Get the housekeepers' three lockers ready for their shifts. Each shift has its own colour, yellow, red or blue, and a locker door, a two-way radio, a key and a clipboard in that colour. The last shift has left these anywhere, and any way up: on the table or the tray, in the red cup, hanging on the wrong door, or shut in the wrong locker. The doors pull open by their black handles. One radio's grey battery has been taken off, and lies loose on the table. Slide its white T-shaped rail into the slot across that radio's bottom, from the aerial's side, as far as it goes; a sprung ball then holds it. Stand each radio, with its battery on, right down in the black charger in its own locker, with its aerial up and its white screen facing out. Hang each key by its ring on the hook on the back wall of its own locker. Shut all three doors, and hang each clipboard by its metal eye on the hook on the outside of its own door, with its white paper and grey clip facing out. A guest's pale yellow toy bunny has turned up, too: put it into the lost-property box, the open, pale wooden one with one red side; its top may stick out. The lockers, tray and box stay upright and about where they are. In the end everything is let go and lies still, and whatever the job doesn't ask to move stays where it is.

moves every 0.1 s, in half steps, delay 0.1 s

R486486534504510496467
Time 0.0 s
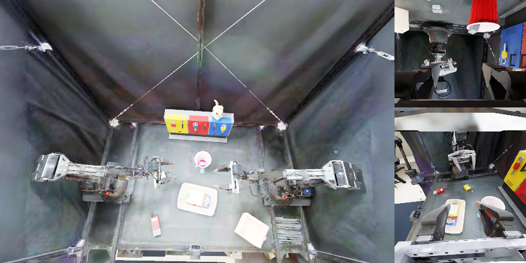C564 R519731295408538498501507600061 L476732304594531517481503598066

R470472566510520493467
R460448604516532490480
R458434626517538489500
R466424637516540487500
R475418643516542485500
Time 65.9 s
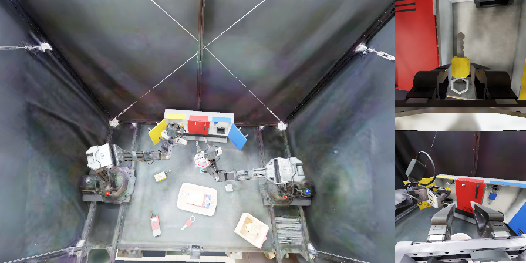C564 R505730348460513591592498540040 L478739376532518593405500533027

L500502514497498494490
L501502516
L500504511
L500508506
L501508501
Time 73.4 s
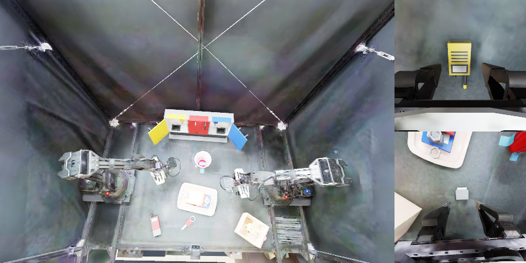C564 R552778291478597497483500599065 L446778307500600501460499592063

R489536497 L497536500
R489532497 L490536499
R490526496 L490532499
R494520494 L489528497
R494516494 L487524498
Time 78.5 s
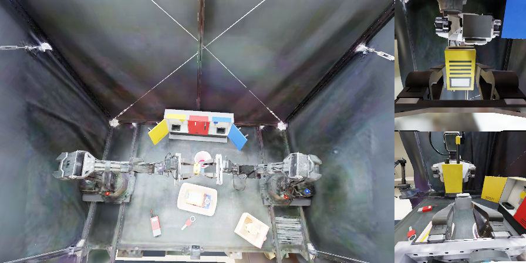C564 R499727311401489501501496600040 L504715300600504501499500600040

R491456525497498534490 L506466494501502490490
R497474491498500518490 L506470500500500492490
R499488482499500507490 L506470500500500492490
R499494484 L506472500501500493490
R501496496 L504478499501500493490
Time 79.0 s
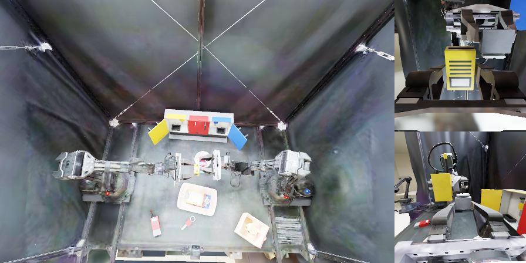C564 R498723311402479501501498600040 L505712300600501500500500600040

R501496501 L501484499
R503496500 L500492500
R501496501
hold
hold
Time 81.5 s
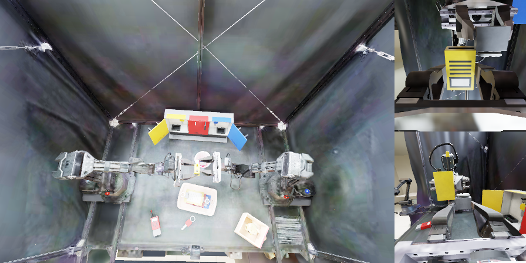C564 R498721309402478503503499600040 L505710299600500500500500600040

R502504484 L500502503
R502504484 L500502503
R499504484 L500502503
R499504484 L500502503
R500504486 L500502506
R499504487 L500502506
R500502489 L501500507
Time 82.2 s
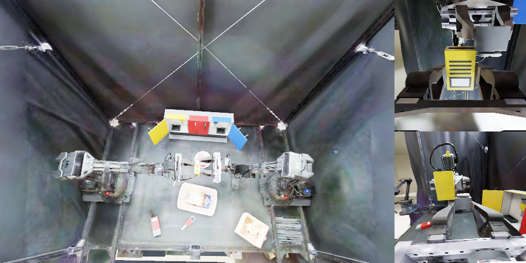C564 R498721309402479502502498600040 L505710298600500499501500600040

R500502489 L500502506
R499502490 L500500506
R499502490 L500502506
R497502491 L500500506
R499502493 L500502506
R499502493 L500502506
R499502493 L500502508
R499502493 L500500506
R499502493 L500500506
R500502494 L500498506
R500502494 L500500506
R500502494 L500502506
R500502494 L500500506
R499500493 L500498506
R497500494 L500500506
R497502494 L500500506
R499502501 L500500506
R499502510 L500502506
R500504517 L501500507
R498506524 L501500507
R498504524 L500498508
R500500531
R501498541497510500490 L500498486
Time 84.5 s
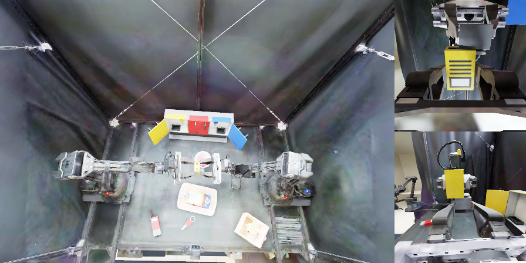C564 R498722306402479496497497600040 L505711301600500502498500600040

R500498542497510500490 L500498486
R501500541497510500490 L500498486
R501498544496510501490 L502498487
R500498540497510500490 L502498487
R500500531497510500490 L500498492
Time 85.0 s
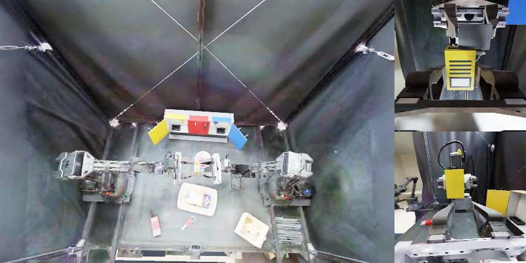C564 R498722307402479497497497600040 L505711301600500502498500600040

R501498518497508500490 L500498492
R501496501 L500498492
R501498493 L500500492
R502498484 L500498497
R503496480
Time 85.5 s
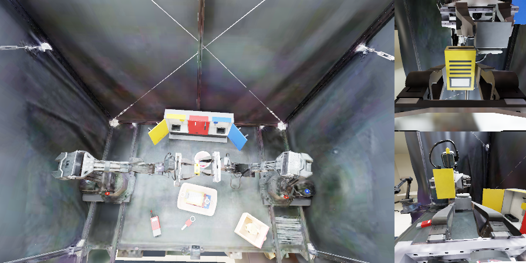C564 R497723309402480501501499600040 L505711299600500500500500600040

R503496486
R503496489 L500500506
R504496490 L499500504
R504496490
R504496490
R504496490
R504496490
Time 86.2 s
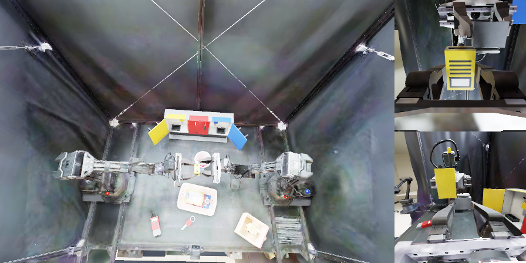C564 R498723309402480502502499600040 L505710299600500500500500600040

R503496492
R501498493
R500500497
hold
L500502503
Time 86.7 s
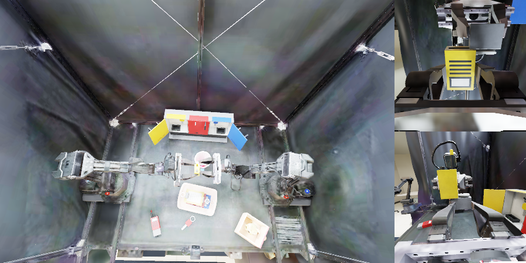C564 R498722307402479501501499600040 L505710299600500500500500600040

hold
hold
hold
hold
hold
R500500506
R500500506
R500502506
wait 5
R500500492500500500509
R500500483
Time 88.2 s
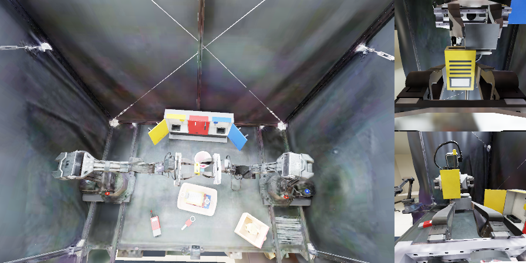C564 R498722307402479501502499600040 L505710299600500501499500600040

R499500473
R500500463
R500498458
R500500458
R500500466 L500500506
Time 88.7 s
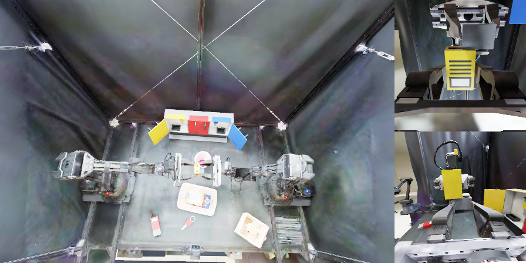C564 R498722305402479504504499600040 L505710298600500499501500600040

R500500463501494501500 L500500506
R500500458501492501500 L500500506
R500500455501492501500 L501498507
R500500449503490500500 L500502508
R499500450503490500500 L500502508
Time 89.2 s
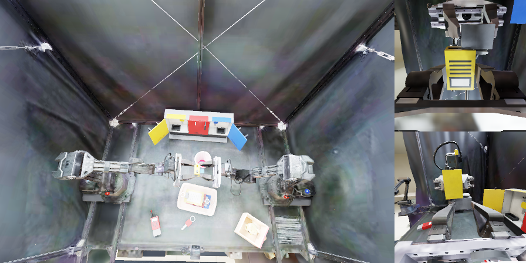C564 R498722302402479505505499600040 L505710298600500500500500600040

R500502455501490499500 L500500508
R500500472500494500500
R502500482
R502500482
R502500482
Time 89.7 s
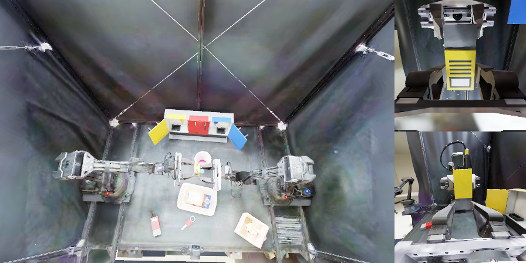C564 R498722300402479504504499600040 L505710299600500500500500600040

R502500482
R500500483
R500500486
R500500489
R500500489
R500500492
R500500492 L499502504
R500500492 L499502504
R499500493 L501500504
R500500494 L501500504
R500500494 L500500506
R500500494 L500502506
R500500494 L500498506
R500498494 L499500504
R500500494 L500498506
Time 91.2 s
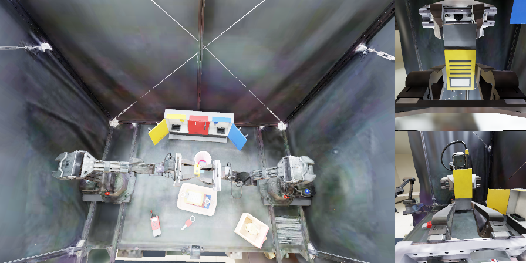C564 R498722299402479502503499600040 L505711298600500499501500600040

R499498496 L500500506
R499500496 L500498506
R499498496 L500498506
L500500506
R500498494 L499500504
R500500494 L500498506
L500498506
R499500496 L500500506
L500500506
R500498497500498500522 L499500504
R499498496500498500522 L499500504
R500500503500500500512 L500498506
R500500511
R500500511
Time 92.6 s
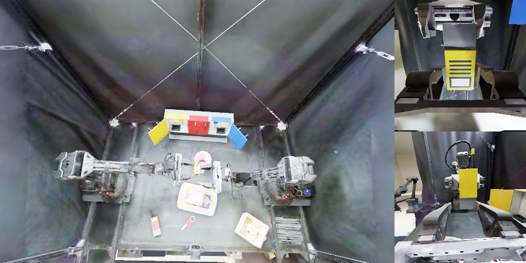C564 R498722297402479500500498600062 L505711299600500500500500600040

R500500511
R500500511
R504502521
R510502530
R525506526 L499500496
R538510521 L500500492
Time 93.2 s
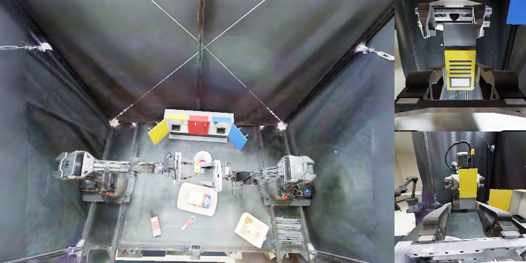C564 R500723298402479499499497600062 L505711300600500501499500600040

R552512519 L501500490
R562514520499506499500 L501500490
R544510524497508500500 L500498486
R521504530497510500500 L502496484
R511496559499522490500 L494520511496492499490
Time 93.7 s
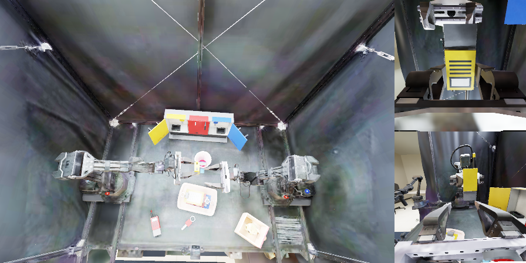C564 R508724296402480497498497600062 L505710301600499503497500600040

R515492586499532479500 L487542538490478496490
R505488610496538470500 L475562575489460497490
R495486620490540465500 L464572600489448497490
R478480623482540465500 L457572613492442500490
R465472621478538466500 L452566617494438503490
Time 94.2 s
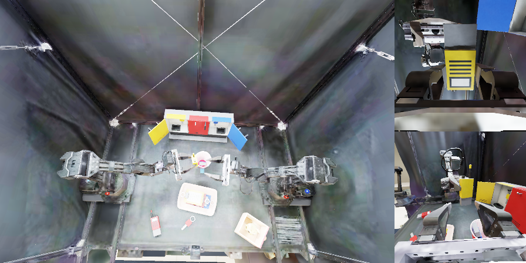C564 R508723312401502516516499599062 L500720318595496531469506595040

R455470623472534466500 L447560617497436506490
R448470624466532466500 L443556616499434507490
R444468625461530469500 L438556611499434510490
R440470624456530470500 L437552607500436508490
R441474623454526470500 L440544599500436506490
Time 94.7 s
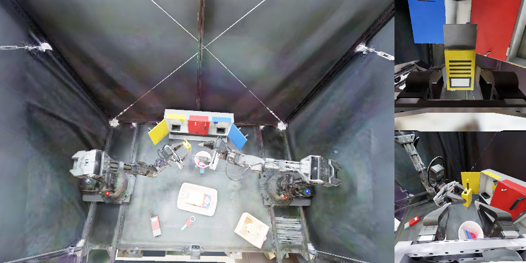C564 R494719335413538530538515591062 L486733346565502576424503565040

R443474616451522470500 L439540594500436506490
R451474601445516476500 L437540584501436504490
R457474593446510477500 L434542579501436504490
R470472578452504483500 L434540567503438503490
R480472565458500488500 L437538559504440501490
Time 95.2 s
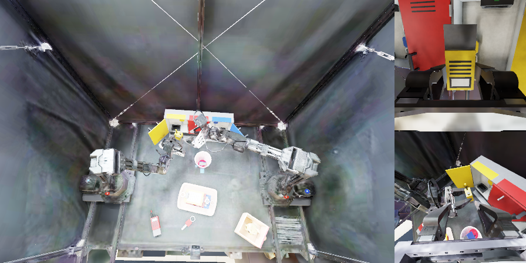C564 R483718350426565516549536579062 L471742364522502597403501522040

R491472545473502496500 L454528553506456500490
R500476534487504501500 L470518555506472500490
R503476525496504504500 L483508537503486500490
R504476524497504506500 L493502518
R504478524499506507500
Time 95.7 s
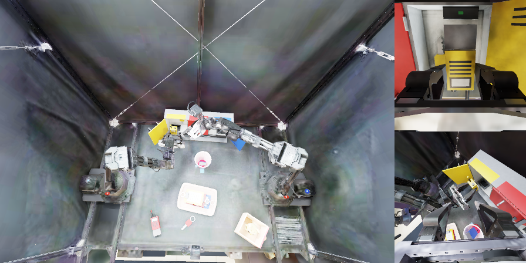C564 R482717352428569510549541577062 L466745372505501600400501505040

R505480525499506507500
R505484523499504504500
R504488516
R503492506
hold
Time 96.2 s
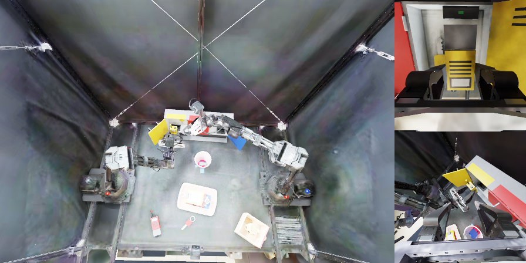C564 R483715356426567511550543575062 L466745372505500600400501505040

hold
hold
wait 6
L500500514
L500500531
L500502542
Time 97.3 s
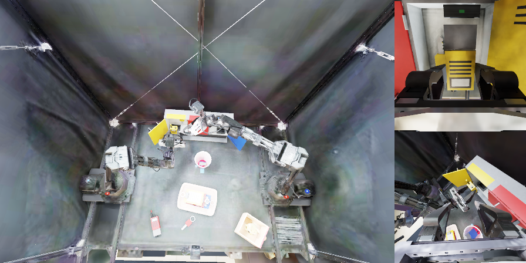C564 R483715356426567511550543575062 L466745374506500600400500506040

L503500545
L505498542
L507498535
L505496531
L506498520
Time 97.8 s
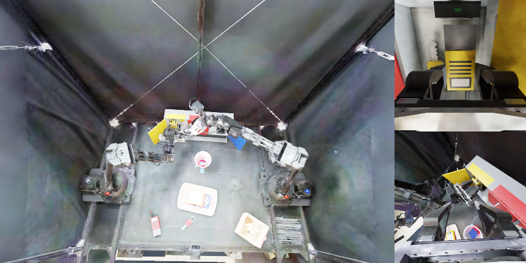C564 R483715356426567511550543575062 L466745382505500600400500505040

L507498516
L507500516
L507498518
L504500518
L506502514
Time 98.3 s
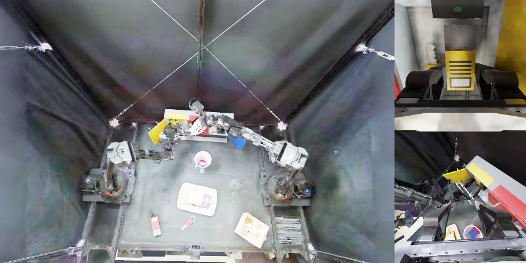C564 R483715356426567511550543575062 L466746385505500600400499505040

L506508509
L506504506
L504502504
L501498504
L501496504
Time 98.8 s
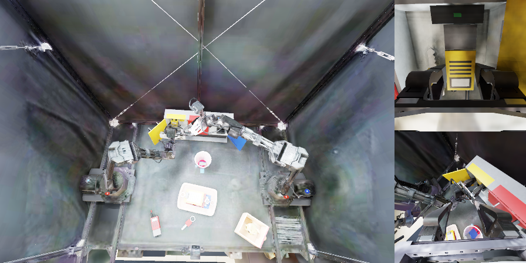C564 R483715356426567511550543575062 L466747386506500600400499506040

L503496503
L503498503
L503498503
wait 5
L500504500
L500504500
L500504500
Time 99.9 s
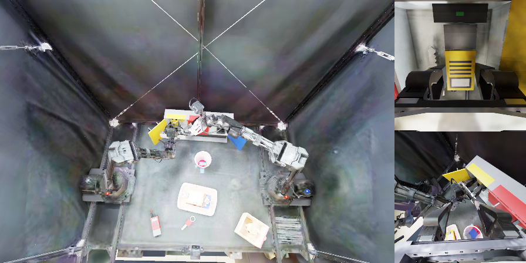C564 R483715356426567511550543575062 L467747386505500600400500505040

hold
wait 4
L499502499
hold
hold
hold
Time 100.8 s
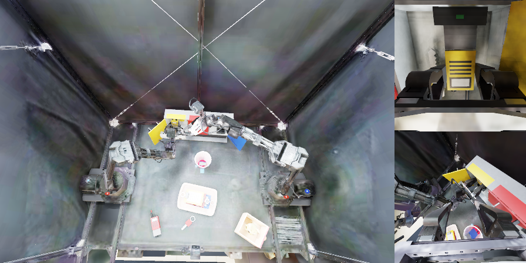C564 R483715356426567511550543575062 L467748386505500600400500505040

L500504500
hold
L500504500
L500502500
L500504500
L500506500
hold
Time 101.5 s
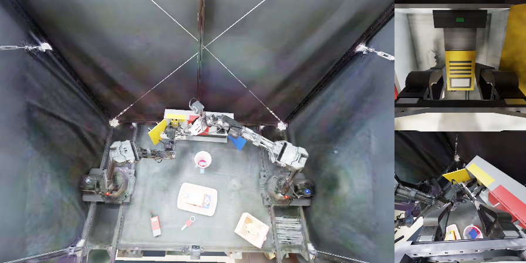C564 R483715356426567511550543575062 L467748386505500600400500505040

L500508500
L500510500
L500516500
L500516500
L500508500
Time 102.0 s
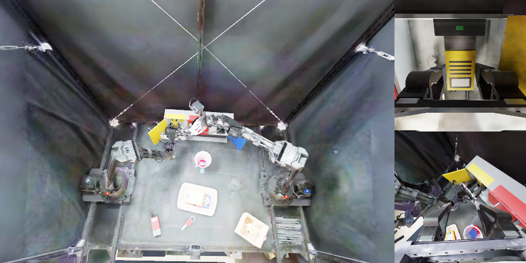C564 R483715356426567511550543575062 L466751386505500600400500505040

L503502500
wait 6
L500504500
hold
hold
hold
hold
R518522487500506500500 L497502500
R536546471500508500500 L494500500
R558566451503512503500 L494500500
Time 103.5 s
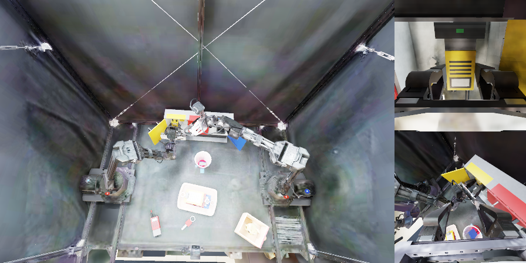C564 R487719355427566515553542573062 L467751386505500600400500505040

R573576437506514506500 L494500500
R585582427508516511500 L494502500
R592584426510516513500 L497500500
R597580424510516518500 L496500501499500501514
R601582423511514520500 L496500501499500501509
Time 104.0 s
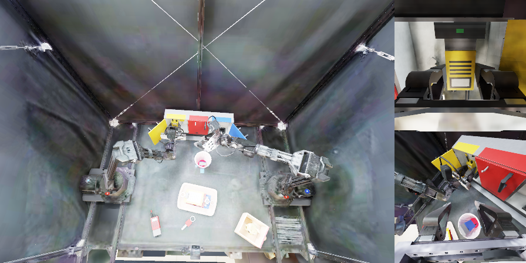C564 R504733342423557528557543570062 L467751386506500600400500506041

R604578420508512523500 L497500500499500501507
R605576419507508524500 L494496500
R605576422506504520500 L494494500
R605576422506502517500 L494494500
R595574434500500511500 L497494486
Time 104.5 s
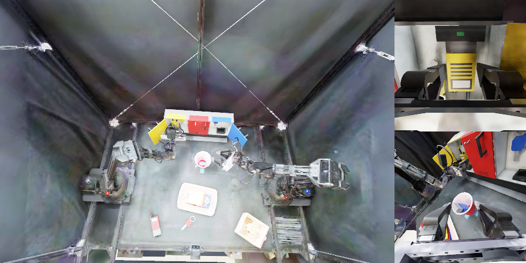C564 R526745326416539538554550568062 L467752386507501600400500507048

R585568444497498506500 L499496470
R555550468 L499496445
R530536482 L502496422
R516528490499498493500 L526488432493520487500
R511526492499498493500 L550482451487538476500
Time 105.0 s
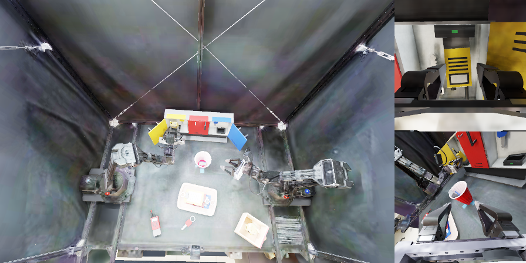C564 R536750320414534538551554568062 L466751376507502600400501507048

R509524492499498493500 L567478474480550472500
R510526490499498493500 L578478482476556473500
R507520493499498493500 L584478477473558476508
R504514496 L584478465472558480508
R501508499 L588480444470560487505
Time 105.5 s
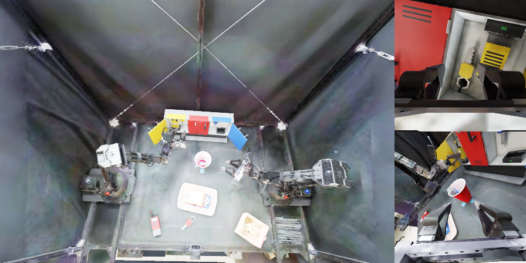C564 R537752319414536537551553568062 L481747371546514588413528541055

R501504499 L587482431470560493500
L581484417470560498500
L574488410470556504500
L563490407473550510500
L557488410477546514500
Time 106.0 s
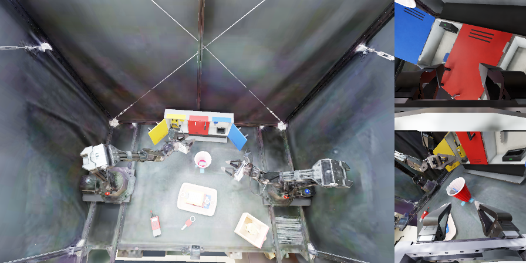C564 R537753319415537537552553567062 L498746352577534553437545563055

L549486410479542518500
L543488407481538524500
L535488410484532530500
L528490411487528535500
L520488427491518534500
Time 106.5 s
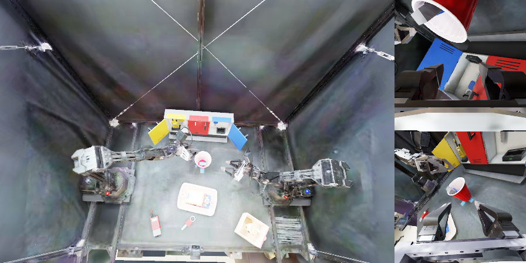C564 R537753319415537537552553567062 L503747335576558529441543568055

L516484453498508524500
L512482463505506528500
L507476468511496537500
L507470468514484543500
L511462475522470540500
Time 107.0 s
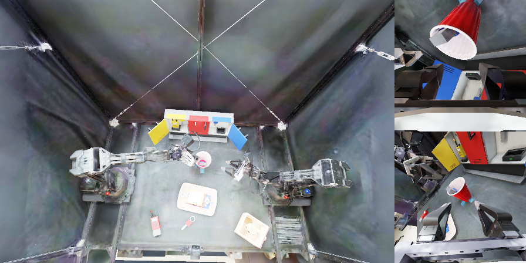C564 R537753319415537537552553567062 L501745329558575531429529564055

L516464482528460534500
L524468482534454523500
L530472476538452516500
L537488463542452509500
L539502454545452503500
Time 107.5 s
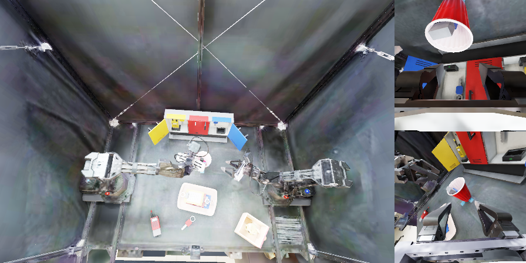C564 R537753319415537537552552567062 L503741325523571567405502531055

L537528441547456499500
L534548435547460496500
L529554452538472496500
L521550473530482496500
L516526490518492496500
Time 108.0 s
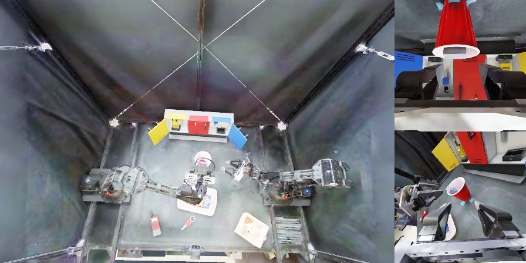C564 R537753319415537537552552567062 L507752317504551586400498506055

L511506494511498497500
L513492490506500497500
L510492490
L510492490
L510492490
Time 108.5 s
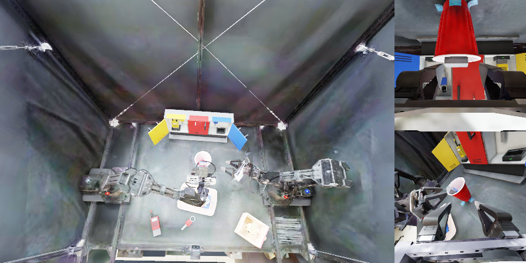C564 R537753319415537537552552567062 L508753317503548588400498504055

L507494490
L504496493
L501496496
hold
hold
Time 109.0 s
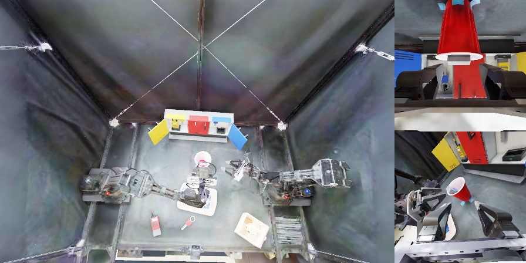C564 R537753319415537537552552568062 L509752316504547588400499505055

hold
L500508511
L501514524500502500500
L501518527
L496518530
L494516528
L493516527
L493518527
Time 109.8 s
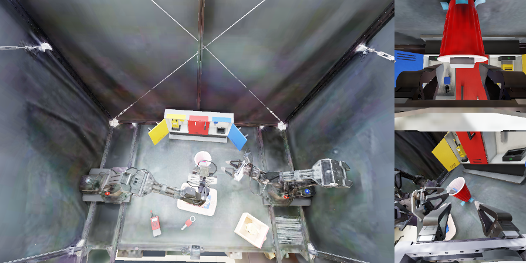C564 R537753319415537537552552568062 L510754319506548588400500507055

L491516523
L491516523
L493514524
L493512521
L491510520
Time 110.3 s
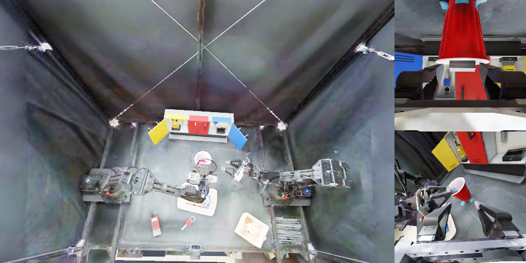C564 R537753319415537537552552568062 L510756322506548588400500507055

L491510514
L491510511
L491506511
L491506511
L493508510
L493506510
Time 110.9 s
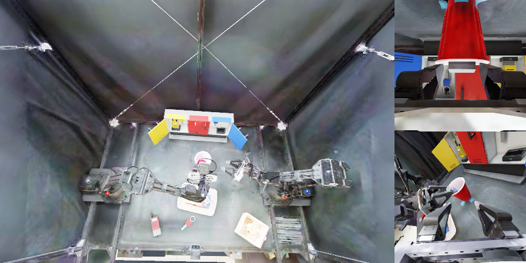C564 R537753319415537537552552568062 L510756322506547588400500507056

L493506507
L497504500
hold
L500504497
L500504497
L500502497
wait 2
L500502497500502500460
